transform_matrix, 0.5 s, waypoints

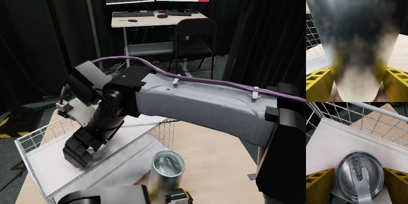R 278 127 217, 29 47 -83, 85 -53 0, 93. L 210 -55 40, 100 9 -3, 8 -99 -12, 86. Camera -72 11 595, 79 -11 -60, -14 -99 -1
right matrix: 0.443 0.847 0.294 0.278 0.703 -0.532 0.473 0.127 0.557 -0.002 -0.830 0.217; gripper: 0.093
left matrix: 0.043 0.081 0.996 0.210 -0.119 -0.989 0.085 -0.055 0.992 -0.122 -0.033 0.040; gripper: 0.086

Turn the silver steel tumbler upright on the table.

right matrix: 0.439 0.847 0.301 0.278 0.695 -0.532 0.485 0.126 0.570 -0.003 -0.821 0.225
left matrix: 0.025 0.075 0.997 0.210 -0.017 -0.997 0.075 -0.063 1.000 -0.019 -0.024 0.048; gripper: 0.060
